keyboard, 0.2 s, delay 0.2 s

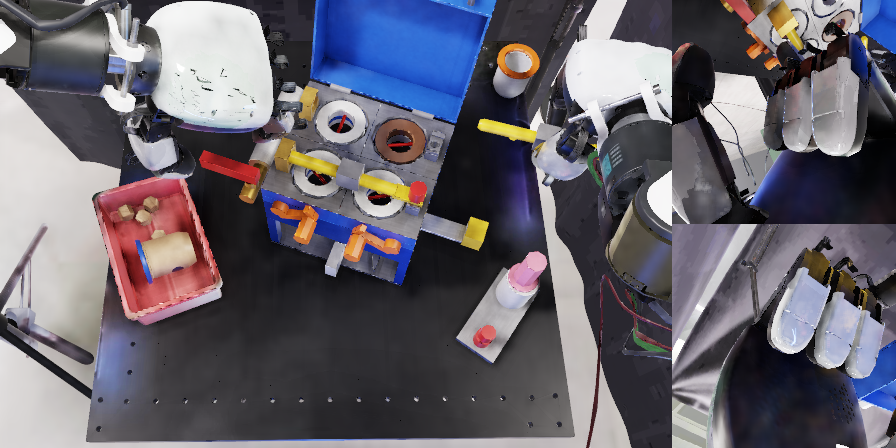R 215 565 340, -48 83 29, -33 14 -93, 16, tips 33 91 70, 33 48 75, 25 75 6, 39 75 -6, 52 74 -22. L -91 520 303, 8 98 -19, 91 0 41, 54, tips 21 -108 71, 21 -29 74, 23 -72 9, 39 -70 -3, 56 -67 -12. Camera 721, 1 92 40, 100 -1 0

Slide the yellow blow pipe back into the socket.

R> a5 r10 s8 k1 e1 x16 L> f1 s2 z6
